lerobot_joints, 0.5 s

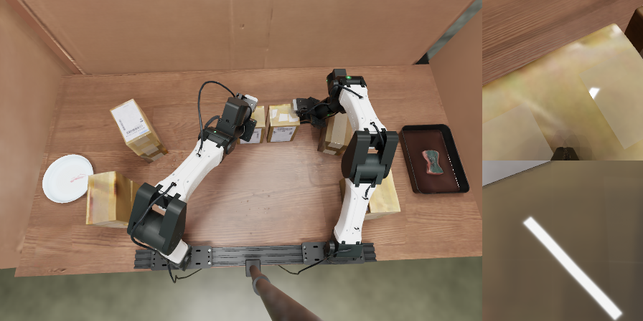R joints -3 136 116 -74 -37 -97, 457 -176 83, 1 57 -82, 100 2 2, 0. L joints -28 102 73 -17 -1 0, 433 22 157, 63 -33 -70, -47 -88 0, 0. Camera 34 43 908, 32 0 -95, -3 -100 -1
{"right_j1.pos": -2.8, "right_j2.pos": 135.6, "right_j3.pos": 116.0, "right_j4.pos": -74.4, "right_j5.pos": -37.2, "right_j6.pos": -96.6, "right_grip.pos": 0, "left_j1.pos": -28.2, "left_j2.pos": 101.5, "left_j3.pos": 73.0, "left_j4.pos": -16.7, "left_j5.pos": -1.5, "left_j6.pos": 0.0, "left_grip.pos": 0}

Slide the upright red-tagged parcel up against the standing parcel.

{"right_j1.pos": -0.6, "right_j2.pos": 135.3, "right_j3.pos": 113.3, "right_j4.pos": -72.3, "right_j5.pos": -37.7, "right_j6.pos": -93.7, "right_grip.pos": 0, "left_j1.pos": -28.2, "left_j2.pos": 101.9, "left_j3.pos": 73.6, "left_j4.pos": -18.7, "left_j5.pos": -1.6, "left_j6.pos": 0.1, "left_grip.pos": 0}
